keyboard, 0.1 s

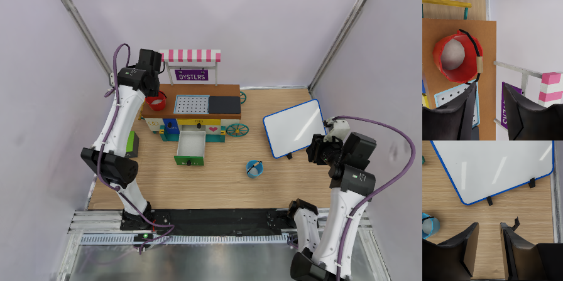R 361 629 326, 0 57 82, 100 -1 0, 31. L -253 540 578, -47 61 64, 3 -71 70, 34. Camera 863, -2 86 51, 100 2 0

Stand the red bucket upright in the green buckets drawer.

L> a2 f6 w3
